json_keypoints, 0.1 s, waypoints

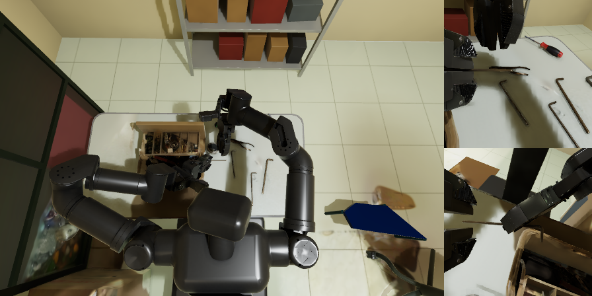R 389 1 206, -68 12 -72, 71 38 -60, 18. L 349 60 191, 52 -56 -65, -69 18 -71, 4. Camera 70 6 1223, 32 -1 -95, 1 -100 1
{"right": {"points": [470.1, -13.9, 292.5, 375.0, -6.2, 217.2, 402.1, 8.3, 194.3]}, "left": {"points": [286.4, 126.9, 268.8, 340.8, 62.4, 182.6, 357.0, 58.1, 199.3]}}

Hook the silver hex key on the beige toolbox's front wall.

{"right": {"points": [471.5, -15.2, 293.4, 381.1, -13.7, 212.1, 408.2, 4.0, 191.4]}, "left": {"points": [280.3, 156.7, 272.1, 331.7, 92.6, 184.1, 345.4, 87.7, 197.9]}}
